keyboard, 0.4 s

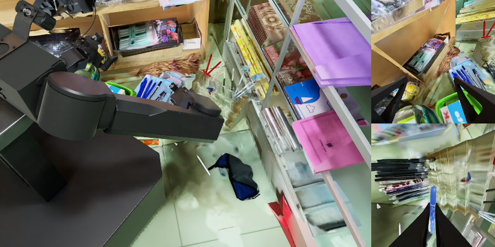R 34 1046 832, 30 87 40, 72 -48 49, 10. L -328 890 1013, 54 39 75, 69 30 -66, 99. Camera 1181, 0 81 58, 100 0 0

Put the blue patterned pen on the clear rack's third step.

R> d3 r16 w43 i3 q5 l5 x7
